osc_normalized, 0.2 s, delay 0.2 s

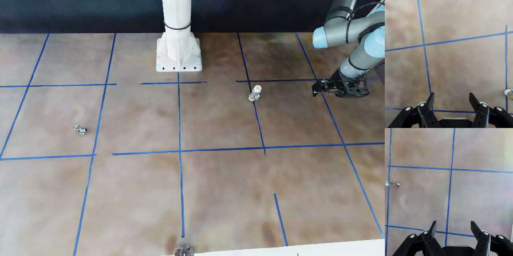R 382 -823 198, -3 5 -100, 6 -100 -5, 88. L 421 645 165, -6 16 -99, -12 -98 -15, 88. Camera 846 3 805, -41 6 -91, 6 100 4

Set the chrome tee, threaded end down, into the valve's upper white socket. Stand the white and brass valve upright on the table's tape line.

[0.000, 0.000, 0.000, 0.000, 0.000, 0.000, -0.99, -0.157, -0.384, -0.039, -0.064, -0.029, 0.013, -0.99]
